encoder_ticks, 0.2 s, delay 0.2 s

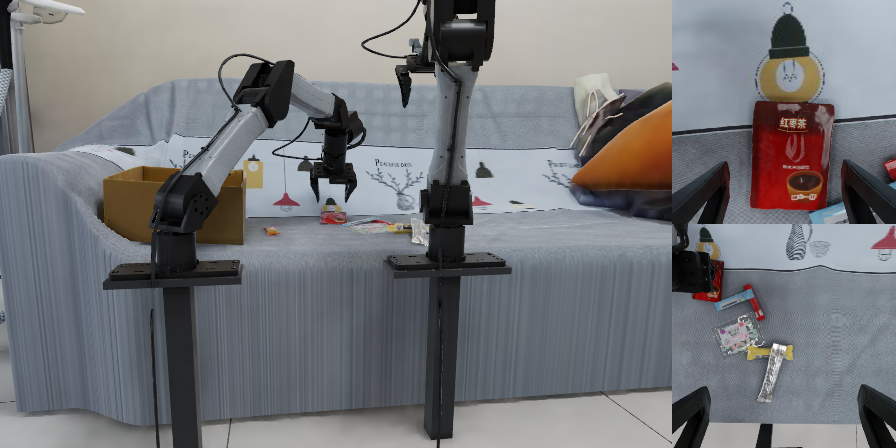R joints -12 77 99 -85 -5 -12, 272 -275 306, 46 -1 -89, 1 -100 2, 98. L joints -39 140 126 -54 -17 -32, 467 -88 67, 46 -1 -89, -6 -100 -2, 72. Camera -790 80 226, 97 -14 -18, -14 -99 0
1907,2919,3169,1086,1991,1907,98,1602,3643,3483,1435,1858,1682,72

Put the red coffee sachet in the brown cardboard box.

1907,2919,3169,1086,1991,1907,98,1601,3642,3468,1454,1866,1702,93
